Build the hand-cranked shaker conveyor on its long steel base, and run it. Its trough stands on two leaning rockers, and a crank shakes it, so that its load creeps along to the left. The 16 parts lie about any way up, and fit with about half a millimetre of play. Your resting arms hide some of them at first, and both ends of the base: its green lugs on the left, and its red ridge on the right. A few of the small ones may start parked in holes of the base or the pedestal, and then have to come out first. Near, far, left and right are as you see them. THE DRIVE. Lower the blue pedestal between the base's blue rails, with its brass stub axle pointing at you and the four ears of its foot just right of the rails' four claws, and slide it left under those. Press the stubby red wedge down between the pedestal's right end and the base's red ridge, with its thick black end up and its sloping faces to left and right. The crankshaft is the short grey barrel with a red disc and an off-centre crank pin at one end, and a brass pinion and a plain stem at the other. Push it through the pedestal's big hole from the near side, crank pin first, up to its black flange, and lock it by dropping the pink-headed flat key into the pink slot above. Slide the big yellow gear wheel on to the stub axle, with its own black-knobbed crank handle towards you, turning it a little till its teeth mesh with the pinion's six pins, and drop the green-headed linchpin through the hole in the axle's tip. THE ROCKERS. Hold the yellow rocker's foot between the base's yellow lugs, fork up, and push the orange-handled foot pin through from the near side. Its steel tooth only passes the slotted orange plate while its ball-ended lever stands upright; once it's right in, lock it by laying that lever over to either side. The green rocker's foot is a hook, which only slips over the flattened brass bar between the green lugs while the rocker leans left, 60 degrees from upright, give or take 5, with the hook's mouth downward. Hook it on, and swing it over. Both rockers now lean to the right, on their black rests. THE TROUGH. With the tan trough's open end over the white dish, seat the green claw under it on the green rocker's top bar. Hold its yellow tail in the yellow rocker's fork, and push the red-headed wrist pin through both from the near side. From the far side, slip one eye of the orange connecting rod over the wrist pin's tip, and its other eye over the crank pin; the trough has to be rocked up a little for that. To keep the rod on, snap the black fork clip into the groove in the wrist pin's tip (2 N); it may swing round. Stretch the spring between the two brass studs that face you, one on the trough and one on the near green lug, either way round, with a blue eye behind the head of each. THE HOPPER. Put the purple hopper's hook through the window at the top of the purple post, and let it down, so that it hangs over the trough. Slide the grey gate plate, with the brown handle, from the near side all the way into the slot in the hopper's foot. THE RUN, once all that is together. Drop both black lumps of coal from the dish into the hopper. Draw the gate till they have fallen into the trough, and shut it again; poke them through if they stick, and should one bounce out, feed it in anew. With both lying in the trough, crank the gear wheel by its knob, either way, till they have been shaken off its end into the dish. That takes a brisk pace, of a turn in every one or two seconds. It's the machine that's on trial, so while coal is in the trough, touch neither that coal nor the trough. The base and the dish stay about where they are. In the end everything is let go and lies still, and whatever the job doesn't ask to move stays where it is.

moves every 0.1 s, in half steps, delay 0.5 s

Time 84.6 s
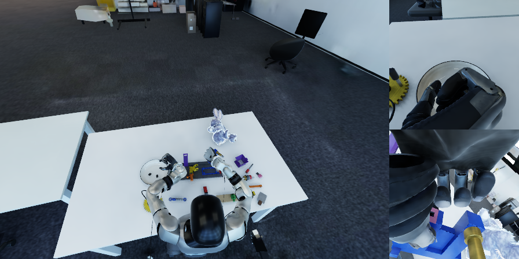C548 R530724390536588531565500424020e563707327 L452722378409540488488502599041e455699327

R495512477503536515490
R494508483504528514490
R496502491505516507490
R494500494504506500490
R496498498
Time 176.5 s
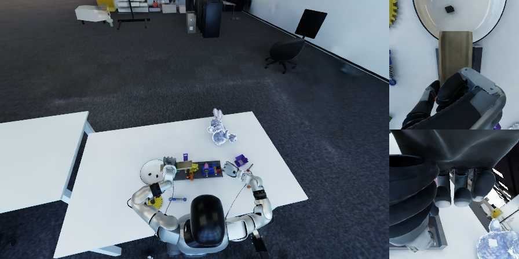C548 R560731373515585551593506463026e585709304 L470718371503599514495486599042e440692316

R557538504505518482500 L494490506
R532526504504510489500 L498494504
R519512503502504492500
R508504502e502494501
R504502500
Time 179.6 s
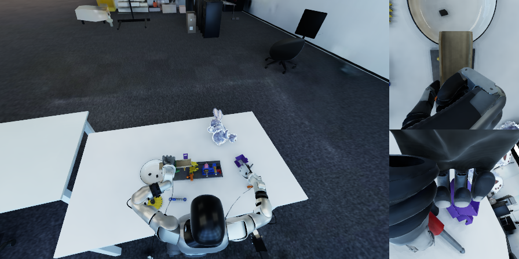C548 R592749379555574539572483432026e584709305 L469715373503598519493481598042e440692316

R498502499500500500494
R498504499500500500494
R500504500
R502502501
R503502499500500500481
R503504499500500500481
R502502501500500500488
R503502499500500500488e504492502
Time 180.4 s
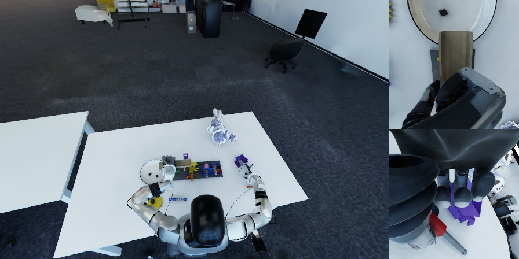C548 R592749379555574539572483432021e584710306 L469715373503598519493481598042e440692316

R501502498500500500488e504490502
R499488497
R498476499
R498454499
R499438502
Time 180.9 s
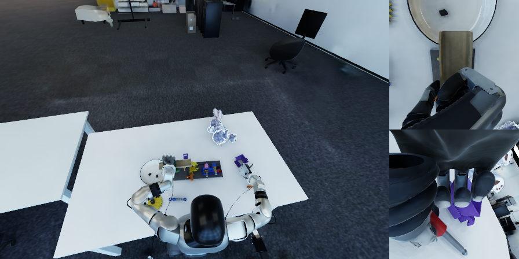C548 R592750379555573540572482433016e584709306 L469715373503598519493481598042e440692316

R500448504
R498472504
R500488504
R503488504
R503490504
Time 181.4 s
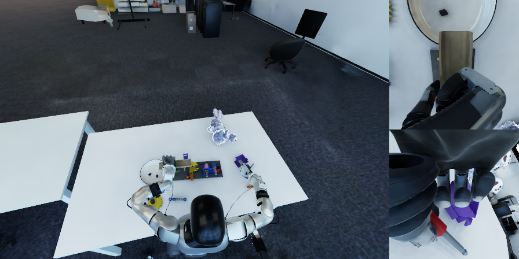C548 R592745378555574539572482433016e585707305 L469715373503598519493481598042e440692316

R504490502
R503492504
R501494503
R501496503
hold
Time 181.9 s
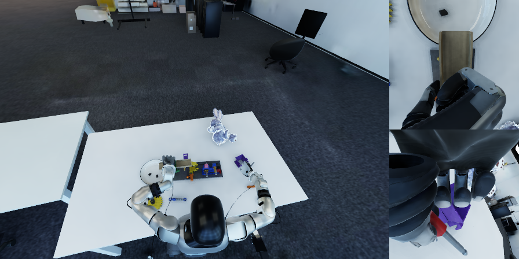C548 R592742379555574539572482433016e586705305 L469715373503598519493481598042e440692316

hold
hold
hold
R491484475486490497490 L518510510
R479470452476478494490 L535522519
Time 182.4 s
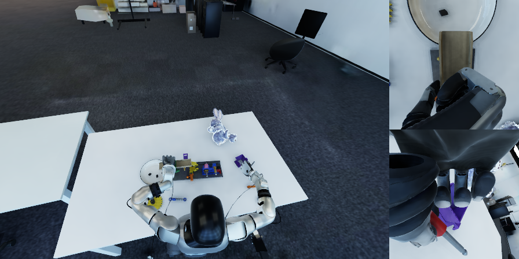C548 R592741379555574539572483432016e587702304 L469715373503598519493481598042e441693317

R446452429466464491490 L536530522
R416446424465456492490 L524530518
R391442424470450493490 L508530511
R379448426474448493490 L497532505
R369456430482446495490 L487530502
R368462429488446493490 L491528500
R367472431495448497490 L495514502
R364478432498448499490 L497506501
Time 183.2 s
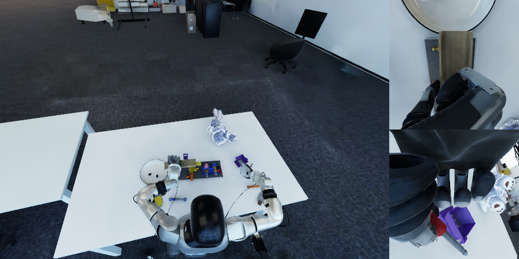C548 R582730366552577537583466455016e589694300 L477721376504598518494482598042e445696321

R362490440502452508490
R357500444504456514490
R364520461503470524490e476564560
R369528480503480531490e464584565
R384542507505494537490
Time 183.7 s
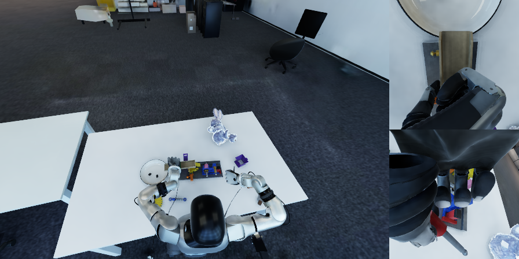C548 R554720353538577551592461491016e588690301 L475725377503598519493481598042e446699321

R400550532511504538490
R424558538514506533490
R440558538519506528490
R461550529520504518490
R469546519520502513490
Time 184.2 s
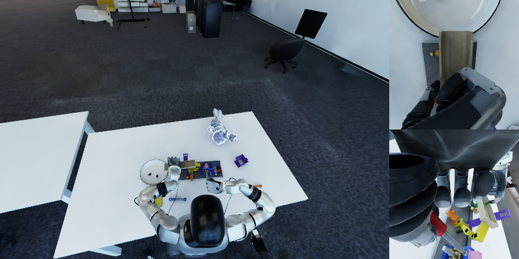C548 R523722346508579560597480513016e583702310 L475725377503598519493481598042e446699321

R481526510513500505490
R487512502508498502490
R492502498
R493502496
R494502494
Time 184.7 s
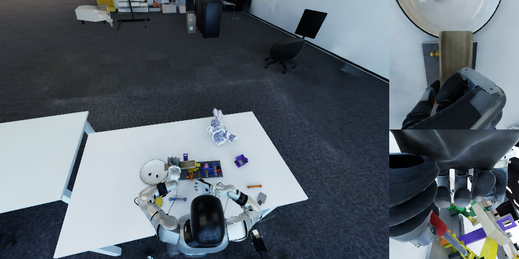C548 R511734352495574568600499508016e576718311 L475725377503598519493481598042e446699321

R494502494
R494502494
R496500495
R497500496
hold
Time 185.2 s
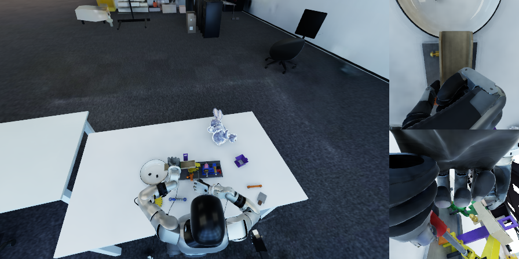C548 R510736353495571570600499508016e575720310 L475725377503598519493481598042e446699321

hold
hold
L496506498
L494510499498498499490
L491512500
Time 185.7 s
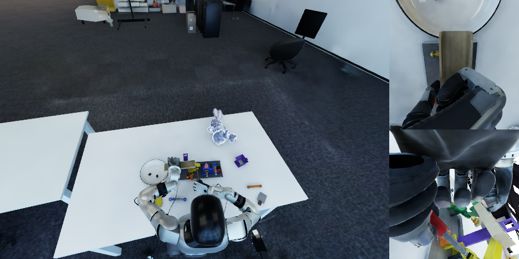C548 R510736352494571570600499509016e574721310 L475725377503598519493481598042e446699320

L493508501
L496506500
L496504498
L496504495
L497504494496498500490
L498504492494498499490
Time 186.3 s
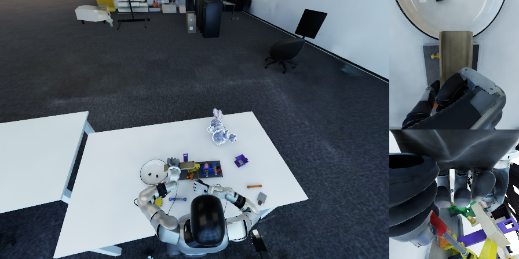C548 R510736352494571570600499509016e575721309 L474727376503598519493481598042e445700320

L496506495487498499490
L494508499480498498490
L493508501476498498490
L492510502477498496490
L494510503477498496490
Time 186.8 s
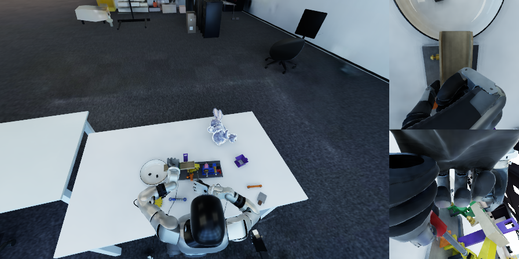C548 R510736352494571570600499509016e575721309 L474727376503598519493481598042e445700320

L493510505477496496490
L498504504485498498490
L502500501492500498490
hold
L504496500
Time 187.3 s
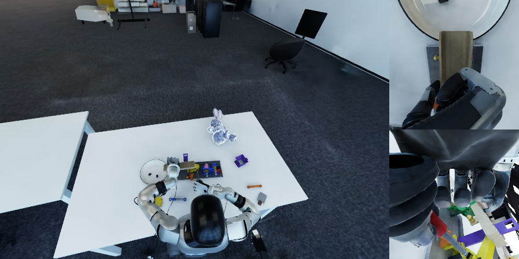C548 R510736352494571570600499509016e575721309 L473729377503600506493494600042e446698321

L502496501
L502496501
hold
hold
hold
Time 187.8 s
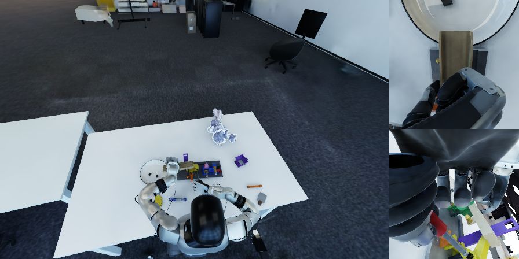C548 R510736352494571570600499509016e575721309 L472730377503600500492501600042e446697321

L500502500
L498504499501500503490
L497506501
L496508500500498504490
L496506500
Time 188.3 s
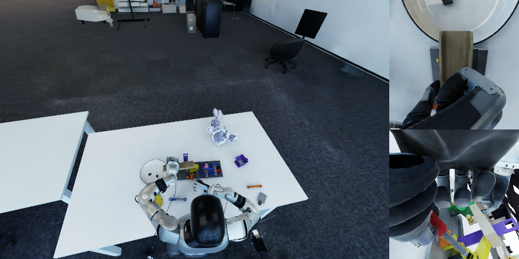C548 R510736352494571570600499509016e575721309 L472729377504600499492501600042e446697322

L498506499
L498502499
hold
hold
L497502501
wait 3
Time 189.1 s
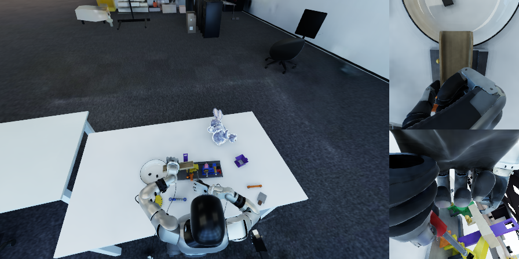C548 R510736352494571570600499509016e574721310 L472730377503600499491501600042e447697322

hold
hold
R499500506501500498490
R498500512500500496490
R498500515501500494490
R500504509499500493490
R503506504
R502504501
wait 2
